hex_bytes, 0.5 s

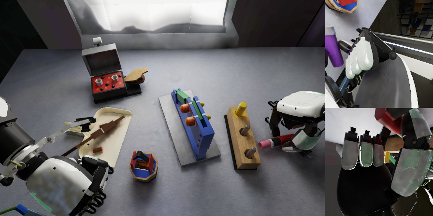R 291 480 220, -64 69 -33, 25 -21 -94, 22, tips 47 95 69, 48 47 72, 23 73 8, 36 71 -7, 49 71 -22. L -166 445 121, 1 99 10, 70 6 -71, 20, tips 28 -96 75, 28 -48 77, 18 -73 13, 35 -70 1, 50 -70 -13. Camera 500, -3 82 57, 100 4 0

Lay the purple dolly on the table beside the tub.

81A7F480B8107F7807FFF8008008008008008008008008008008008008008008007B385C8957B07F083FFFF800800800800800800800800800800800800800800800
